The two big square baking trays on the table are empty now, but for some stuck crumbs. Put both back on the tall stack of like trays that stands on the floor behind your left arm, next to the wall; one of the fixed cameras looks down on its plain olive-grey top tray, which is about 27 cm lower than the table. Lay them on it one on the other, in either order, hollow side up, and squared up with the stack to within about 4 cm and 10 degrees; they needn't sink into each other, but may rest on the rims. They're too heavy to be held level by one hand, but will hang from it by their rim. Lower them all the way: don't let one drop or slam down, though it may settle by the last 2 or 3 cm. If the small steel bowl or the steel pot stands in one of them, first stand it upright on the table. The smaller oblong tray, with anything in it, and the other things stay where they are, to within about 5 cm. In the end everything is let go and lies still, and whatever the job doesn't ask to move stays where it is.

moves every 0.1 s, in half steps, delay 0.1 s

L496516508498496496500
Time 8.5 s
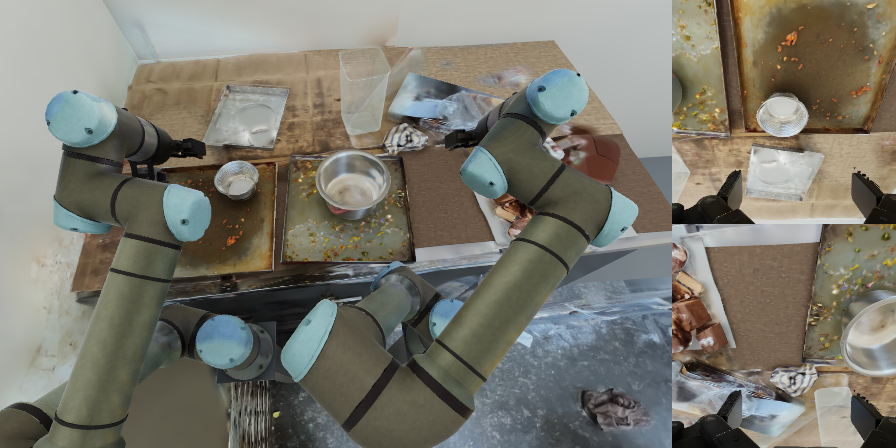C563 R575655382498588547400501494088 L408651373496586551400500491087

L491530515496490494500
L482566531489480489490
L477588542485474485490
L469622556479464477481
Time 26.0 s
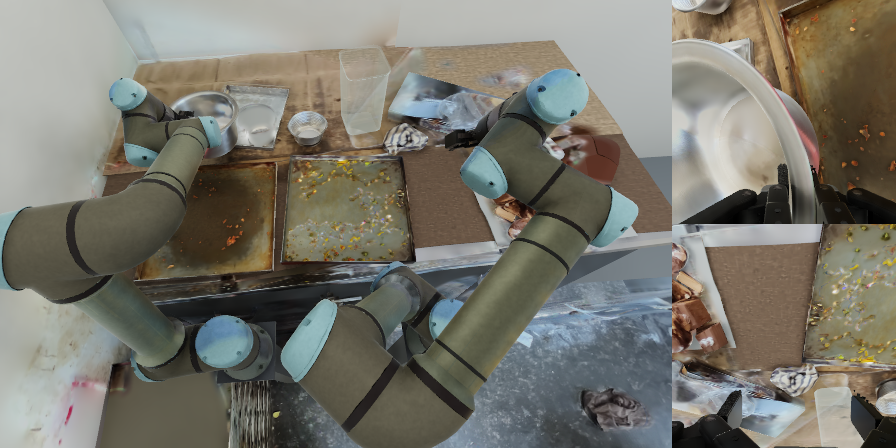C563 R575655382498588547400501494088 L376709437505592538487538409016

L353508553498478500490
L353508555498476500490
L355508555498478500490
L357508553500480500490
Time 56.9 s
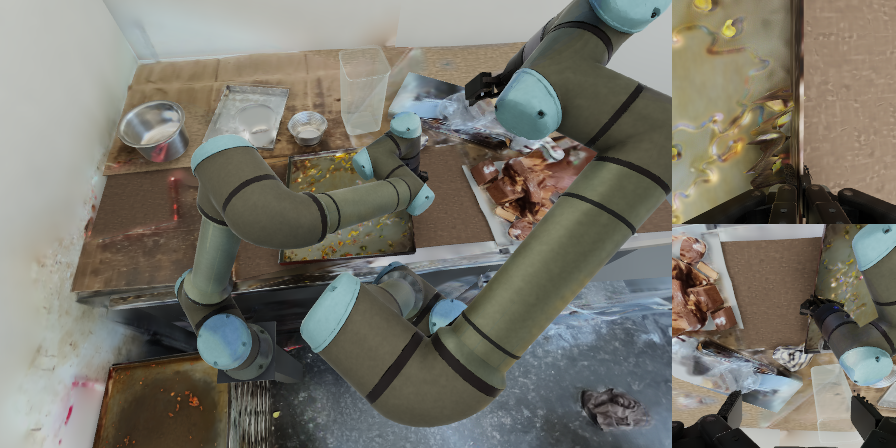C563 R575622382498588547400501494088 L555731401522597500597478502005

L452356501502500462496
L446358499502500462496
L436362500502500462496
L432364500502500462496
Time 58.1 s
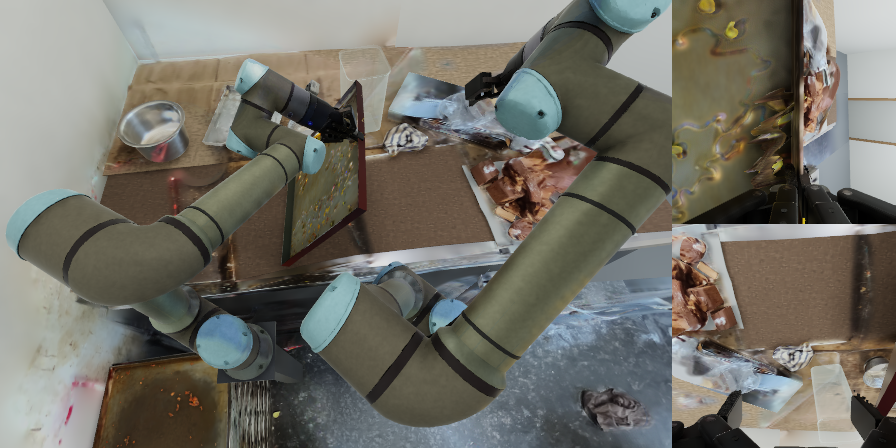C563 R575622382498588547400501494088 L511666400582557501557418502004

L402440496502500468497
L420450499502500474497
L422444497501502478497
L408434498503500480497
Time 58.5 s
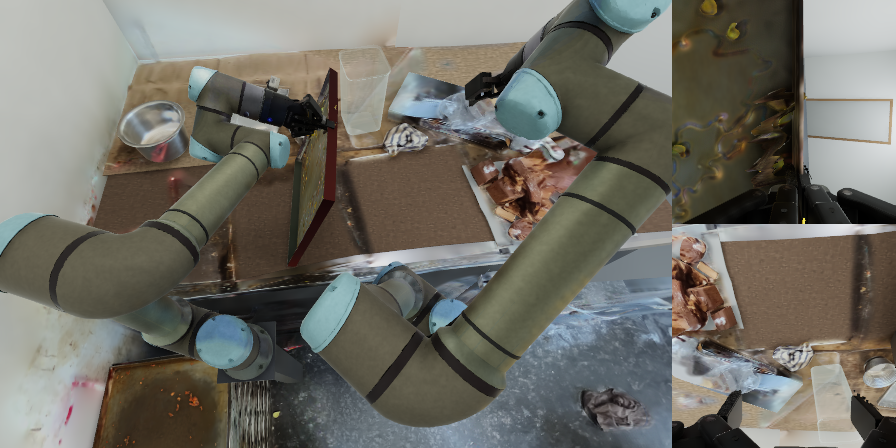C563 R575622382498588547400501494088 L493656400592540501540408502004

L397426494501500484497
L397430492503500490497
L403440488
L407448486
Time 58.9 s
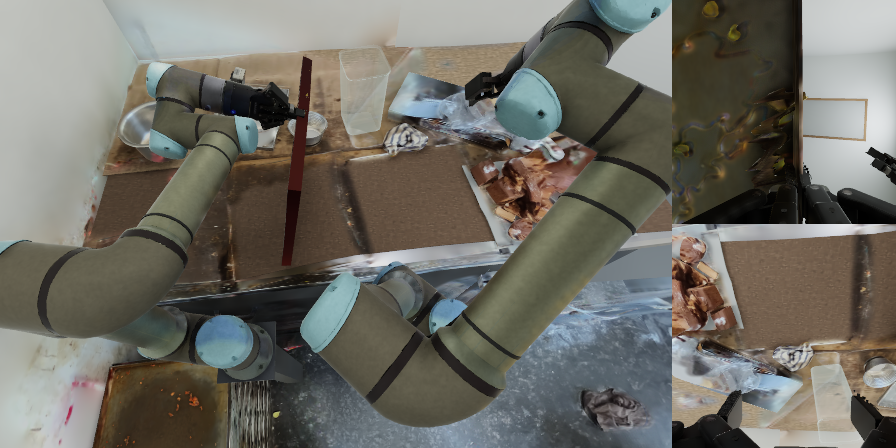C563 R575622382498588547400501494088 L475645399595532501532405502004

L413460481
L411464481
L410470475
L406474474
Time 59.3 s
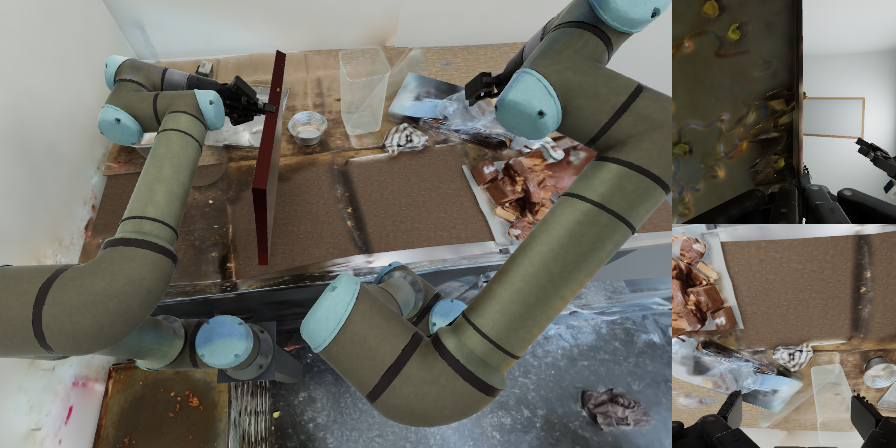C563 R575622382498588547400501494088 L459639396595531501531405501004

L398486466
L389490461
L373494452
L362494446502498500497
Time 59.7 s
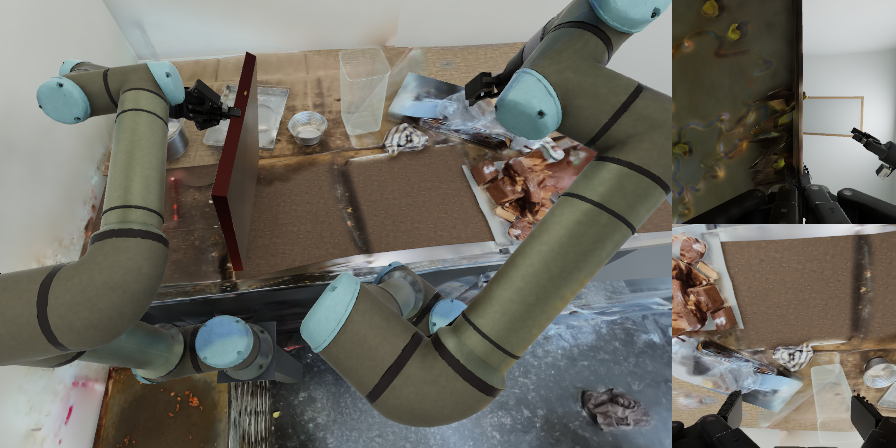C563 R575622382498588547400501494088 L440637390595531501531405501004

L358496439502490500497
L361496430500482500497
L369498418500472500497
L374498410500468500497
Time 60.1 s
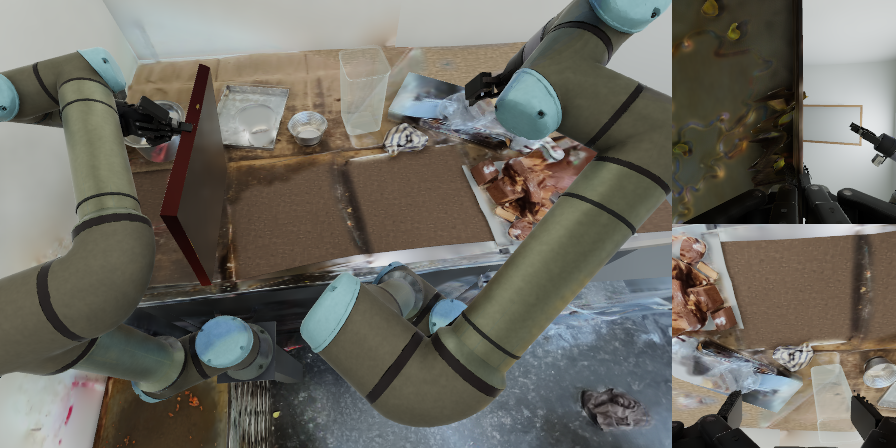C563 R575622382498588547400501494088 L414637378595531508531405503004

L385498395502464500497
L391496388502464500497
L402498378502462500497
L408498375500462500497
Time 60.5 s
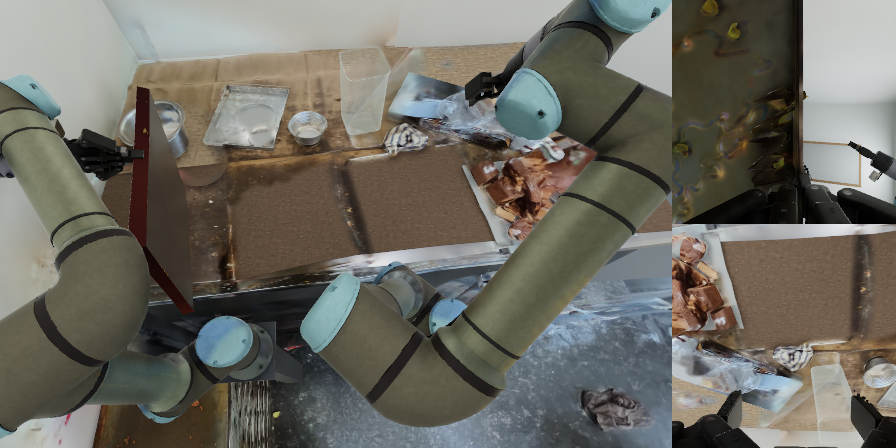C563 R575622382498588547400501494088 L393637360591531529529405510004

L420500367500460500497
L426498364500458502497
L435502358500456502497
L439506357500454502497
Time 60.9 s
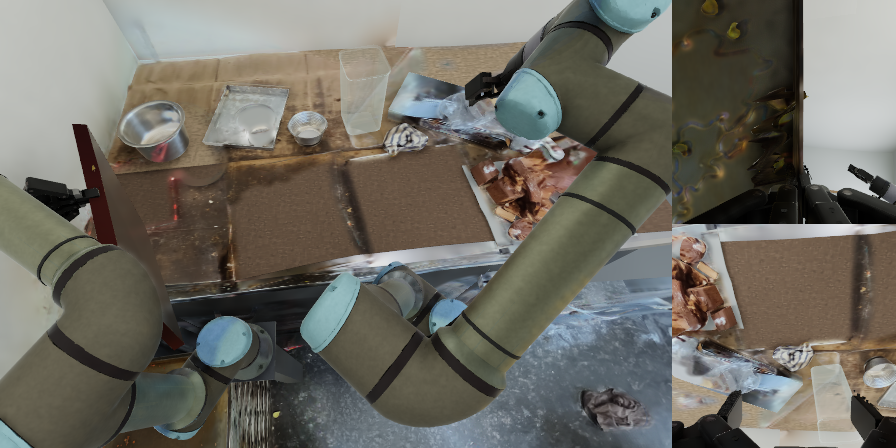C563 R575622382498588547400501494088 L377637336580531551526405517004

L447514355500452500497
L451518355500452500497
L459524352500454500497
L463530352500456500497
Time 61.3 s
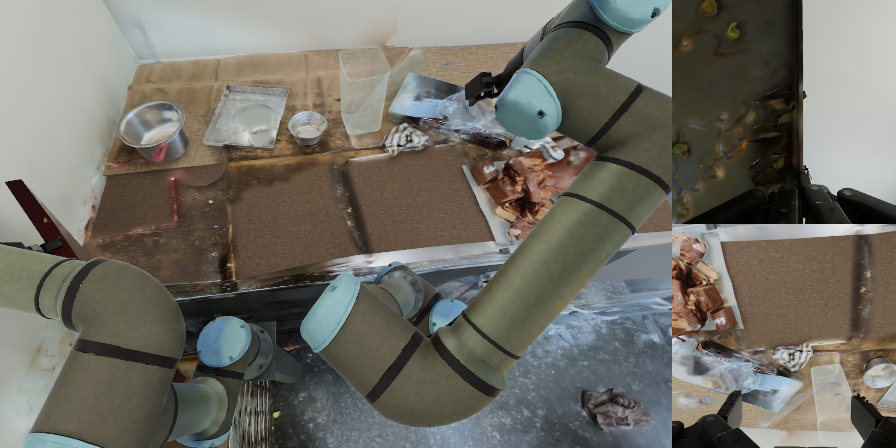C563 R575622382498588547400501494088 L367640309562531572520405524004

L471538352500456500497
L475542351500456500497
L481548355500456500497
L485552355500458500497
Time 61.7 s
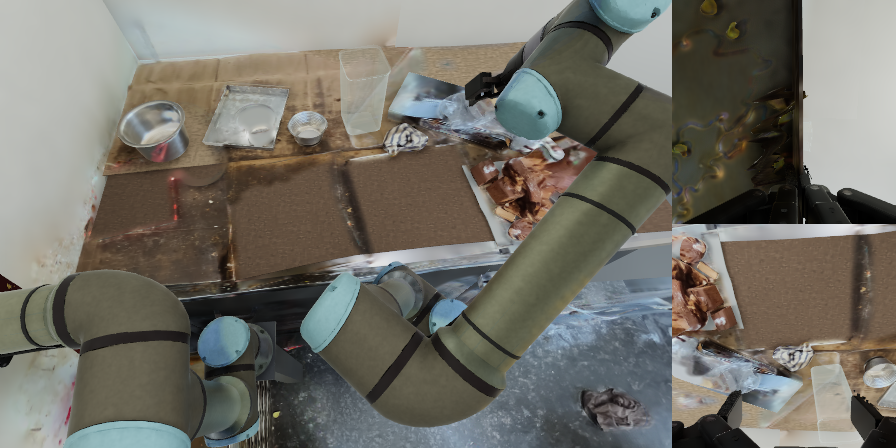C563 R575622382498588547400501494088 L361647282539531587512405529004

L493558356500460500497
L495560356500462500497
L501564358500464500497
L501566358500466500497
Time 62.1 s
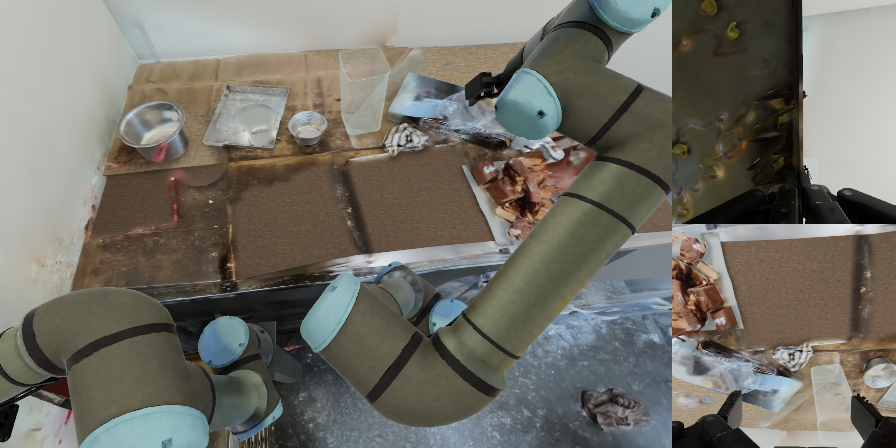C563 R575622382498588547400501494088 L360658255516531594504405531004

L503566358500468502497
L503566358500470502497
L505564357500476502497
L505566357500480500497
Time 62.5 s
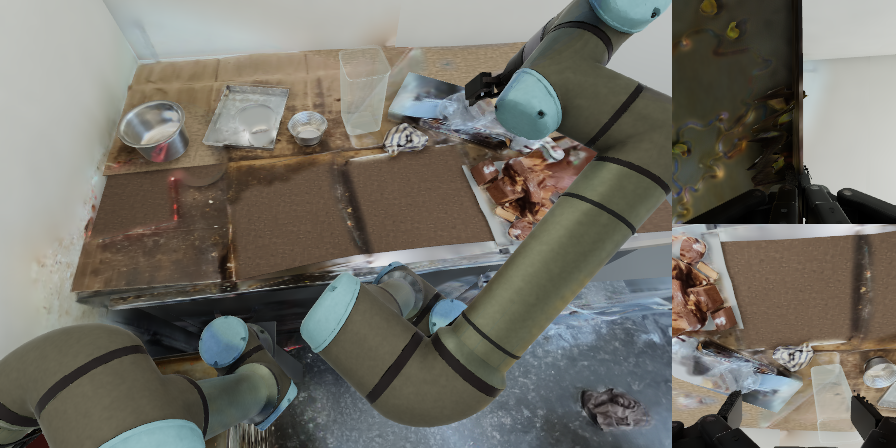C563 R575622382498588547400501494088 L360671229497531595499405531004

L505566357500488500497
L505566357
L505568359
L506572363
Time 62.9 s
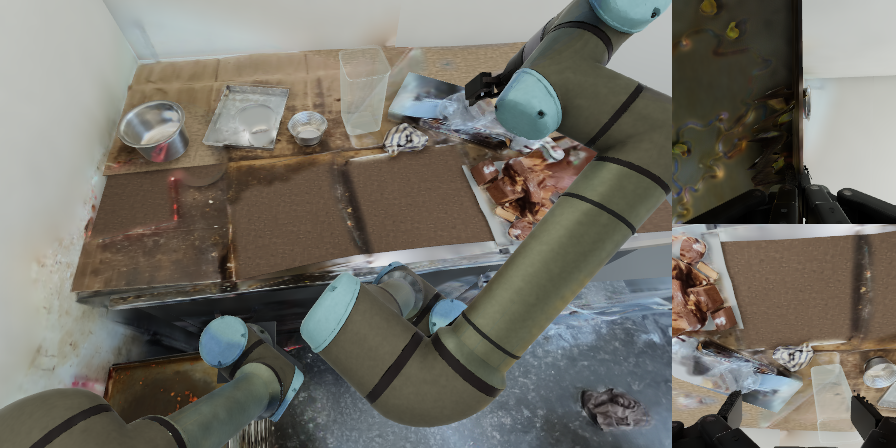C563 R575622382498588547400501494088 L361683203490531595497405531004

L501588384
L496602400
L492610436
L489606459
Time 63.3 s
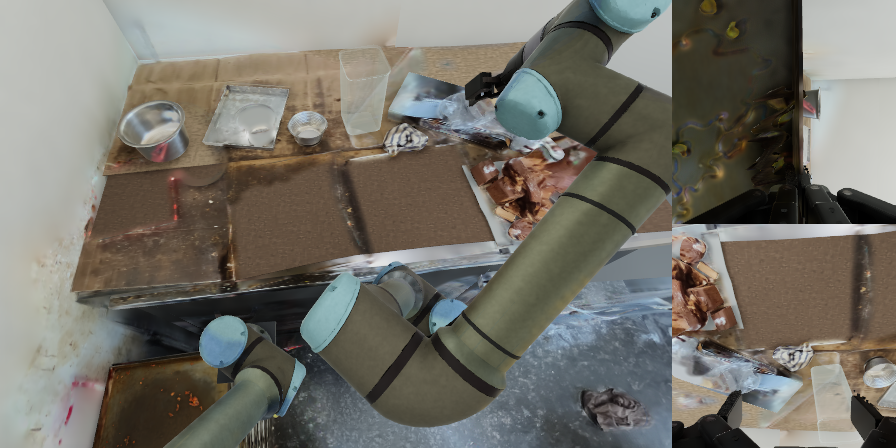C563 R575622382498588547400501494088 L361700182490531595496405531004

L491578485
L493556490
L498522496
L498508498
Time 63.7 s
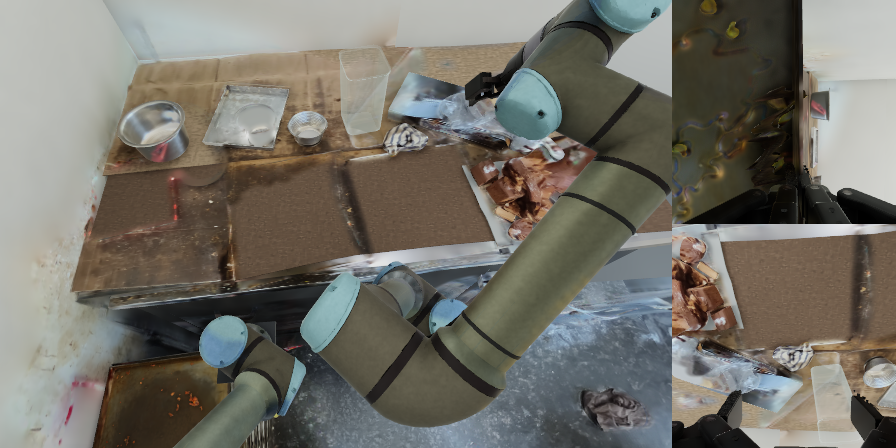C563 R575622382498588547400501494088 L359714178490531595496405531004

hold
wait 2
L499498514496500500497
L498502528494502498497
L494506562488502499497
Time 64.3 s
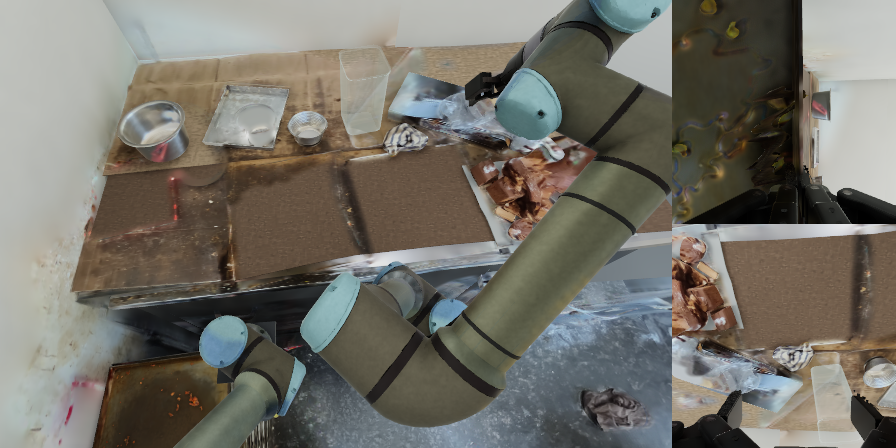C563 R575622382498588547400501494088 L359715179490532594496405532004

L491510583484502497497
L488516603480500497497
L488522605478500497497
L489528609478500499497
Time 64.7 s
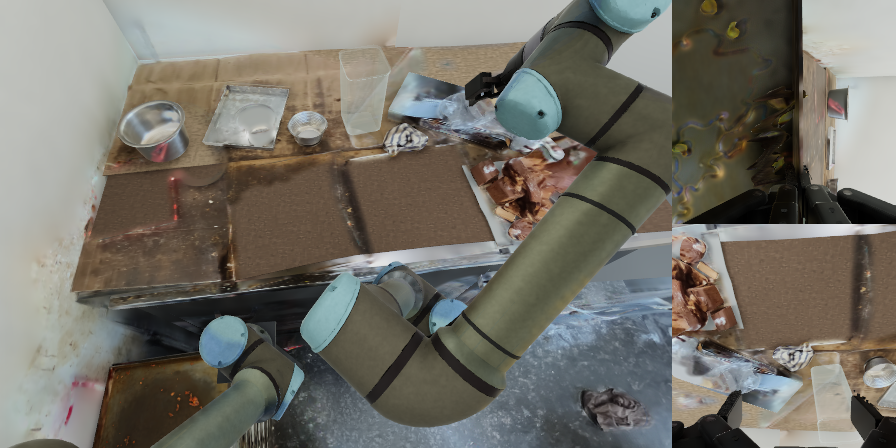C563 R575622382498588547400501494088 L358718195492542591495409541004

L489534609476500499497
L487544609474500498497
L487550611470500496497
L489560611468500496497
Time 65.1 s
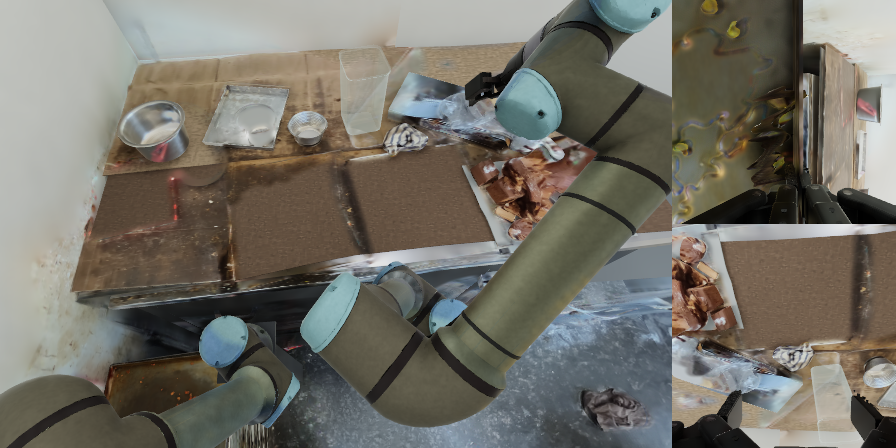C563 R575622382498588547400501494088 L355725215493555583494417555004

L489568611464500496497
L489580607464502496497
L488584603464502496497
L492592595464500496497
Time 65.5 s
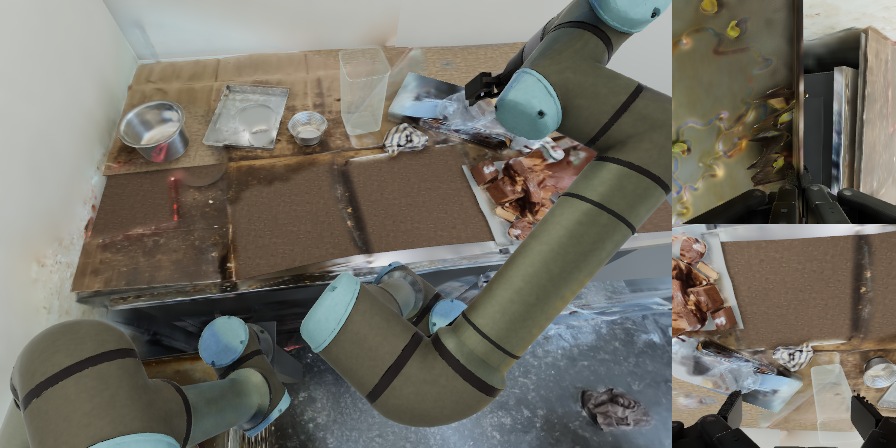C563 R575622382498588547400501494088 L353738235495573569492431572004

L491594589464500496497
L491600583466500496497
L491604579466500496497
L492612573466500496497
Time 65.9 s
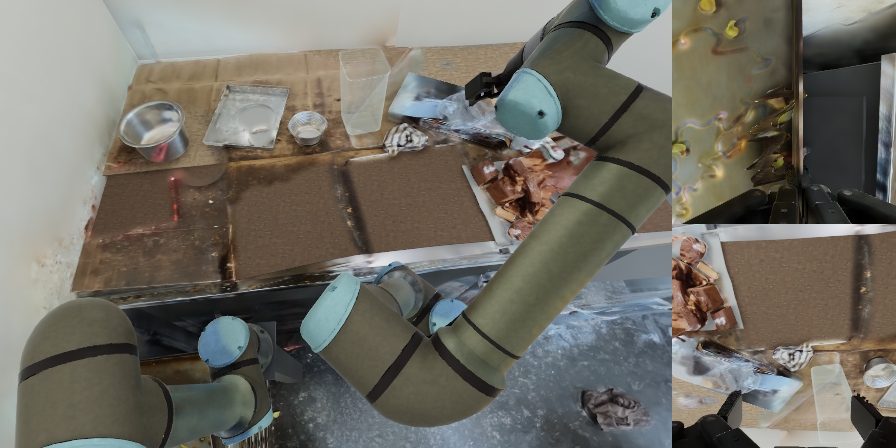C563 R575622382498588547400501494088 L351756251497586550491450586004

L494618566464500494497
L496624558466500494497
L495628554466500496497
L497632548468500496497
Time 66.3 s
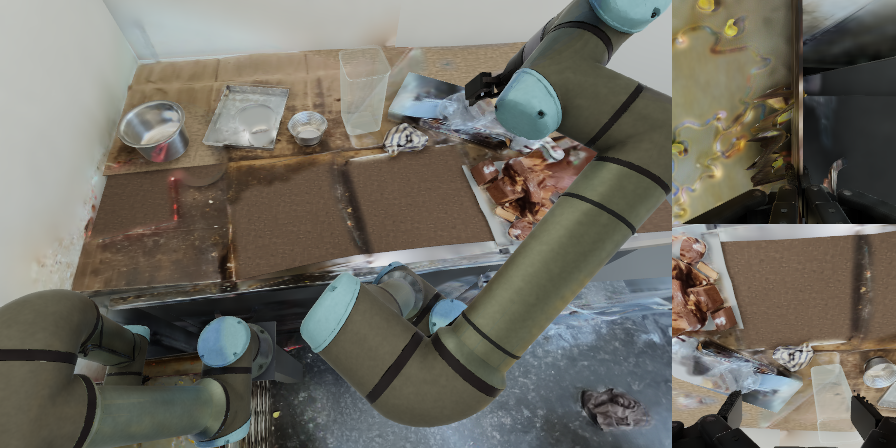C563 R575622382498588547400501494088 L350778263500595530490470595004

L497632546468500496497
L498620538472500496497
L498606532474500498497
L497574520482500499497
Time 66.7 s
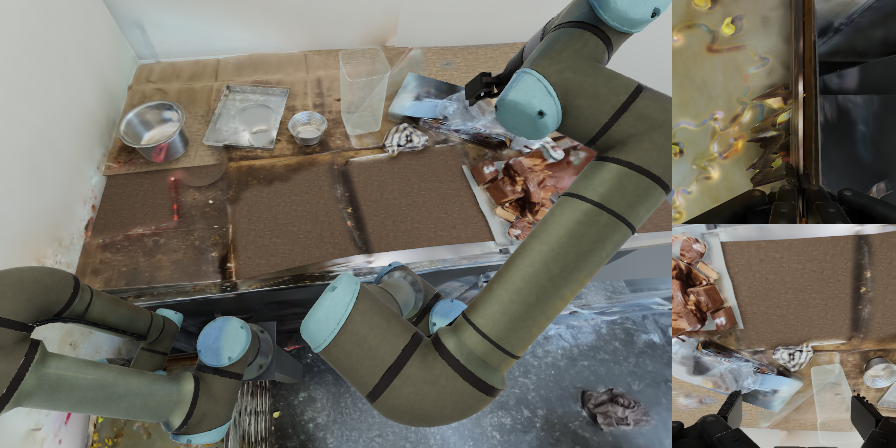C563 R575622382498588547400501494088 L350801271502599510490490599004

L499552514488500501496
L498522504
L498510502
hold
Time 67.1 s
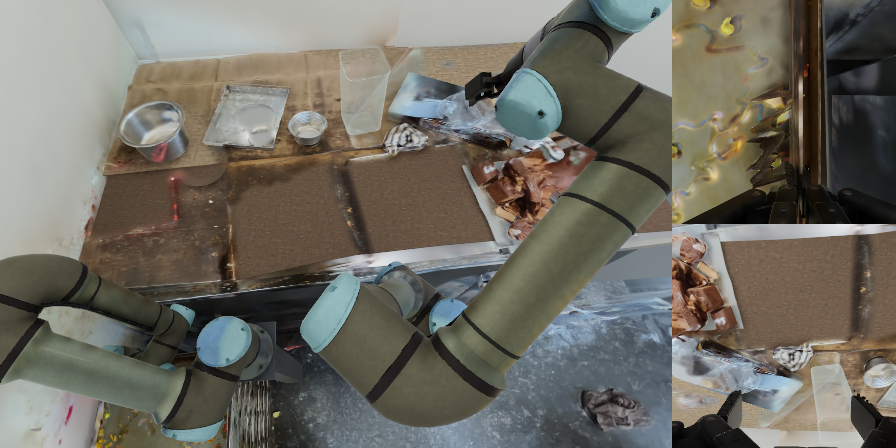C563 R575622382498588547400501494088 L349810273503600503490497599005

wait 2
L496516508496498500496
L493534514492498498496
L493546518490498499496
L495546514490498499496
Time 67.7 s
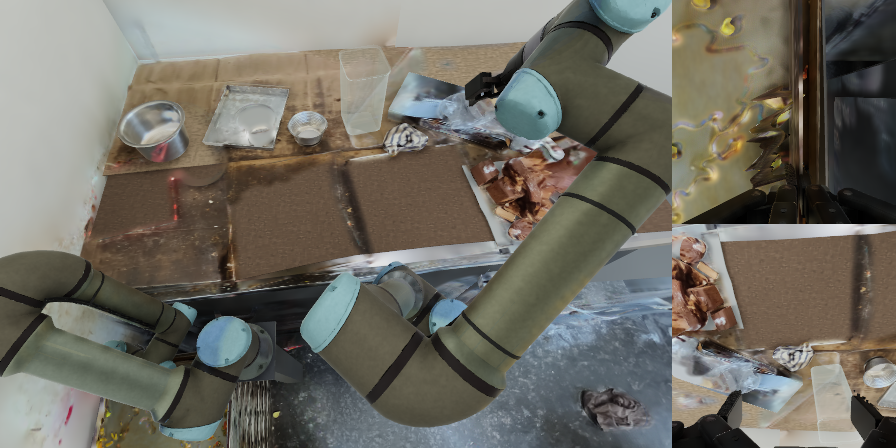C563 R575622382498588547400501494088 L348814275503600500489500599005

L499538510492498498496
L498532504494498498496
L500516500
L502508500
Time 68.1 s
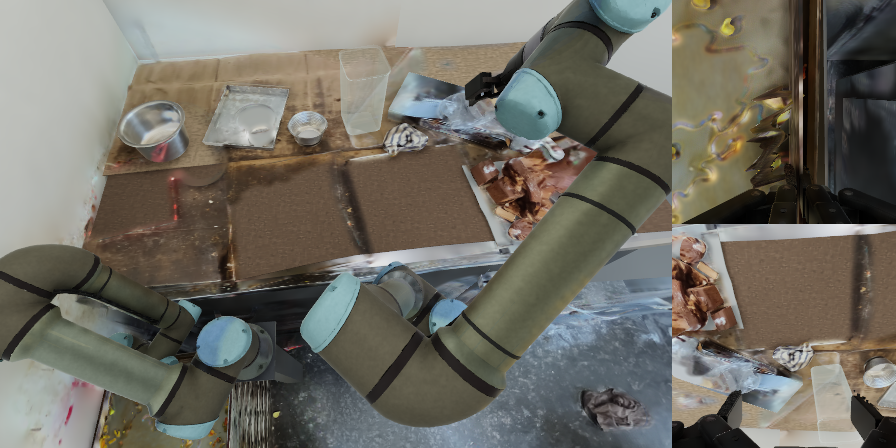C563 R575622382498588547400501494088 L348820276503600496488505599005

hold
hold
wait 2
L502500498500500500535
L502500498500500500535
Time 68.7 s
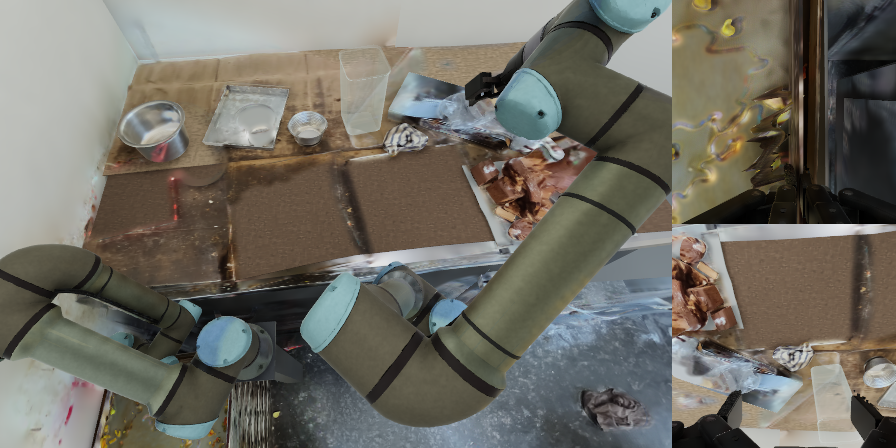C563 R575622382498588547400501494088 L348821276503600495488505599005

L502482498500500500535
L502464500500500500525
L500424500500500500513
L498398500
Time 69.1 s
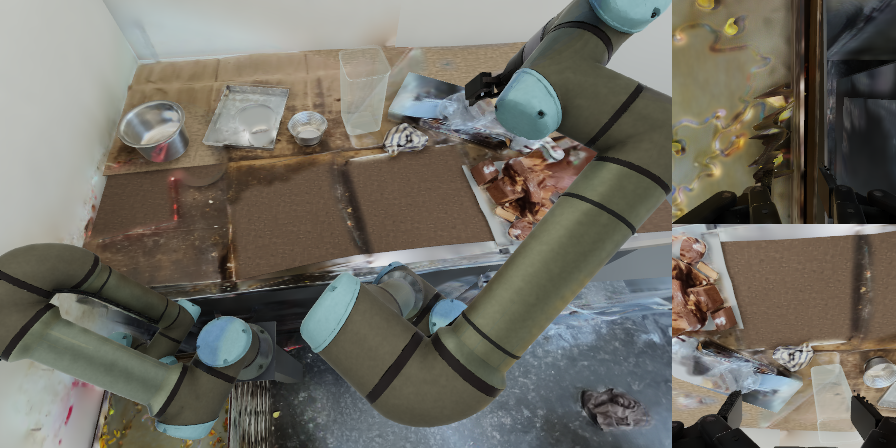C563 R575622382498588547400501494088 L348816276504600495488505599039

L498380500
L498382500
L498410500
L498436500
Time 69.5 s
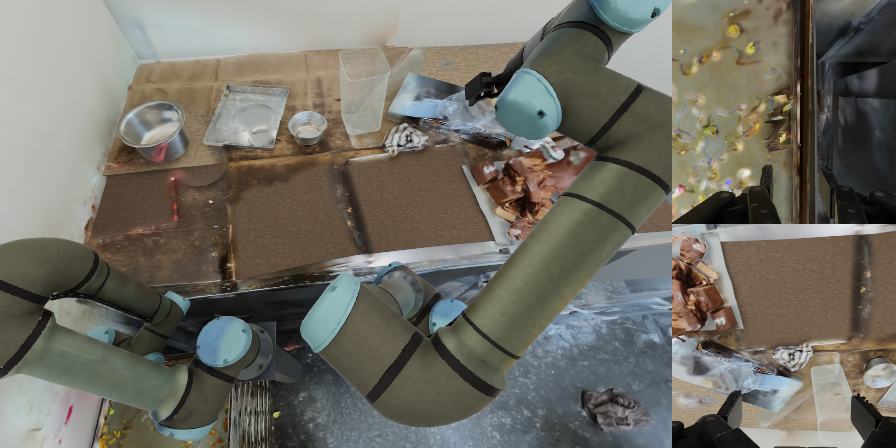C563 R575622382498588547400501494088 L348799276504600495488505599040

L500474500
L500488500
hold
hold
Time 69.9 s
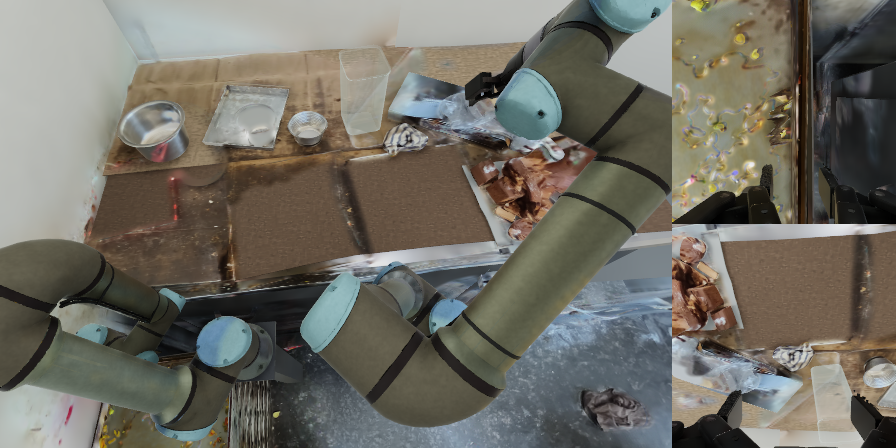C563 R575622382498588547400501494088 L348791276504600495488505599040

hold
hold
hold
hold
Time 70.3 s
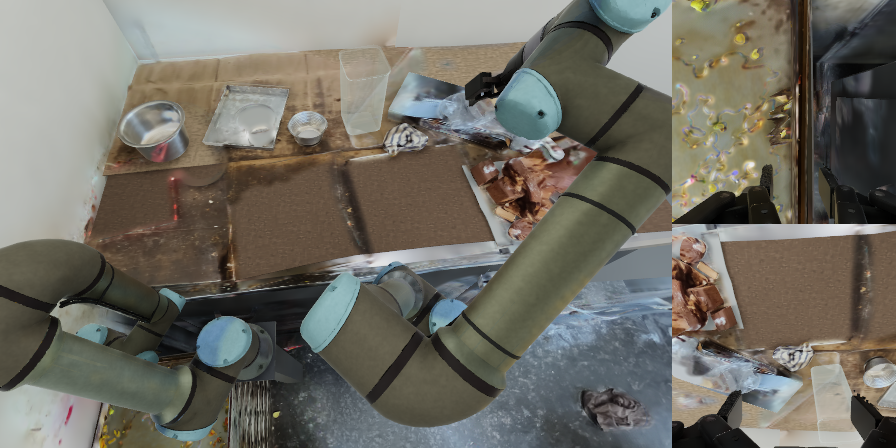C563 R575622382498588547400501494088 L348791276504600495488505599040

hold
hold
hold
hold
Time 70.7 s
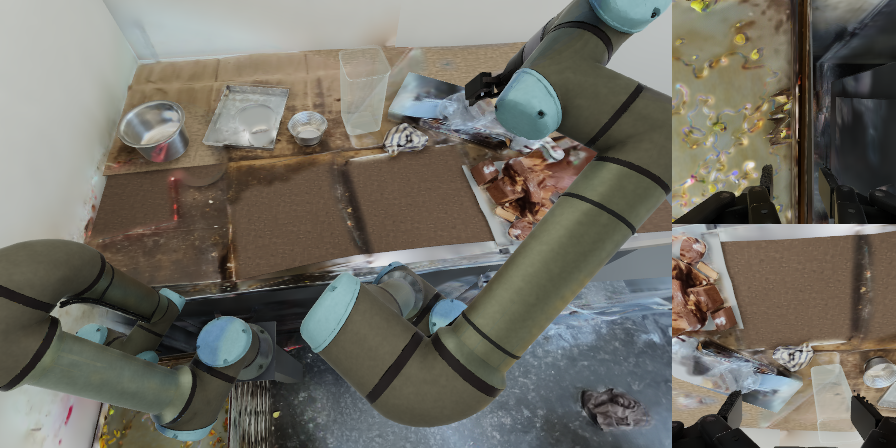C563 R575622382498588547400501494088 L348791276504600495488505599040

hold
hold
hold
hold
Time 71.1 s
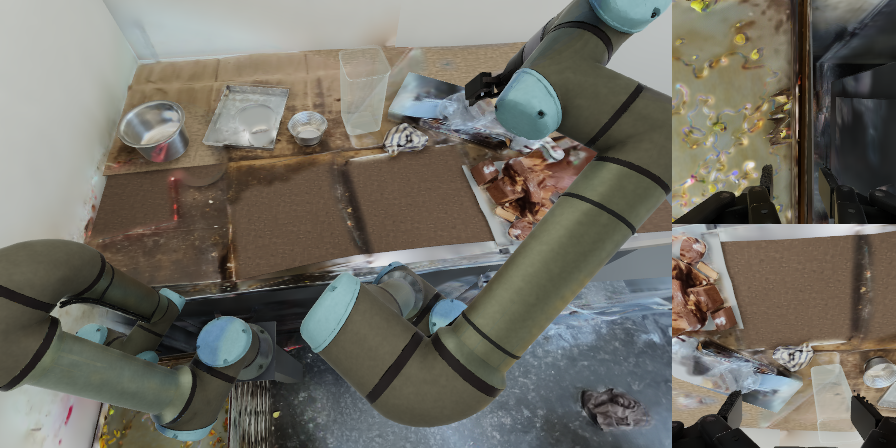C563 R575622382498588547400501494088 L348791276504600495488505599040

done
